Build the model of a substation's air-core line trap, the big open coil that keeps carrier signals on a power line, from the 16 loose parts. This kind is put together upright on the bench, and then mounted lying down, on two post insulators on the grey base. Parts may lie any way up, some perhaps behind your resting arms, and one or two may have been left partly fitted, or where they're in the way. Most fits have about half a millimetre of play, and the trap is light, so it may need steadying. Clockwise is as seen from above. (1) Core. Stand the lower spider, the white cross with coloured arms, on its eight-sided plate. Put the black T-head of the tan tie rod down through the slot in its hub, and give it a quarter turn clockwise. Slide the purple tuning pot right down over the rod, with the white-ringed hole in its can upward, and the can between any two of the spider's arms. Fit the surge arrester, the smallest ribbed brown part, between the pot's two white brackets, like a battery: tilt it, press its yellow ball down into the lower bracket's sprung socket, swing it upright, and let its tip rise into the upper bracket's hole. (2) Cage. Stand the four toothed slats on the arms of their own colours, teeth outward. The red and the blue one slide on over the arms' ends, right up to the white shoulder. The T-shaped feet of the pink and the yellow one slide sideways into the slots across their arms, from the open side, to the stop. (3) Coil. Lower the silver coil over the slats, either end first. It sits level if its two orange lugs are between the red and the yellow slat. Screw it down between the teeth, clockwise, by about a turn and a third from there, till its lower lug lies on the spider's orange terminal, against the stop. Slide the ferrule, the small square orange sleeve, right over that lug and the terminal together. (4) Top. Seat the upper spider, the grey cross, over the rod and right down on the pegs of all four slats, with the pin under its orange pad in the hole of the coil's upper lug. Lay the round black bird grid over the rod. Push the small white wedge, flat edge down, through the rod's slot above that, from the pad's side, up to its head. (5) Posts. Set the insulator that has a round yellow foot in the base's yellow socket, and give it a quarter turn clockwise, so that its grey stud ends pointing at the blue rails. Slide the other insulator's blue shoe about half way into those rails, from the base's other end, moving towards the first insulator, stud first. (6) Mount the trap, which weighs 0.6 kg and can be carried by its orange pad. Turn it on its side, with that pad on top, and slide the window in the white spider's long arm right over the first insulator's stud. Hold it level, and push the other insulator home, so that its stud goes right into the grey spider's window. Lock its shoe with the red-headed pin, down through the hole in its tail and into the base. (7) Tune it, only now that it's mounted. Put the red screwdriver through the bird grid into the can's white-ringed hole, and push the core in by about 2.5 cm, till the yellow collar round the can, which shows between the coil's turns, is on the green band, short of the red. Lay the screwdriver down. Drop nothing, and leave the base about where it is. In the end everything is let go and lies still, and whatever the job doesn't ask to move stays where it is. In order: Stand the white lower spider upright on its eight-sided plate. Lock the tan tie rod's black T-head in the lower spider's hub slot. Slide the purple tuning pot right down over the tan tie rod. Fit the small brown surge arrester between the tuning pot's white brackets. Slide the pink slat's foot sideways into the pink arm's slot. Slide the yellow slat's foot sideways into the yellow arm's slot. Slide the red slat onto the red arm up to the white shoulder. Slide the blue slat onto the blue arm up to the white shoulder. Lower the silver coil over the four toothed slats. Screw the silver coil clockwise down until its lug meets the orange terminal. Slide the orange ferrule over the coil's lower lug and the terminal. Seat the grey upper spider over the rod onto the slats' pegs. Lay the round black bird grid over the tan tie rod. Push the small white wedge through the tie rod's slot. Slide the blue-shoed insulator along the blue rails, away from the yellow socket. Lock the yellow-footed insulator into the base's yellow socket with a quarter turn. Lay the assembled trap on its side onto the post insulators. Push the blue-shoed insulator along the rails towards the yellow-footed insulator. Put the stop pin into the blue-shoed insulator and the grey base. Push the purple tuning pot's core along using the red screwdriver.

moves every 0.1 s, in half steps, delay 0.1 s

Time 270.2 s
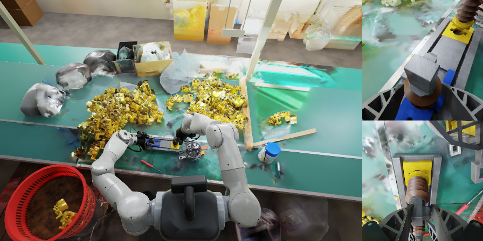C557 R485795403458591504488499401025e539684349 L445815409565571528539500408048e404727324

hold
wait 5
R498504499
R497510497501498498490
R499512497
R500510500
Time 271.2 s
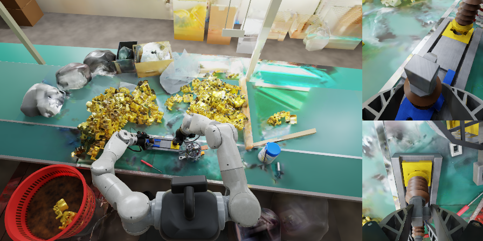C557 R484797402459591504489499401025e538685349 L445815409565571528539500408048e404727324

R503510503
R502510501
R502508501
R501508503
R499510502
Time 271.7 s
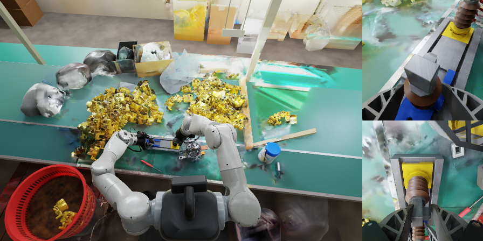C557 R484798403459591504489499401025e538686350 L445815409565571528539500408048e404727324

R500512500
R503510499
R504504499
R504502499
R504502499
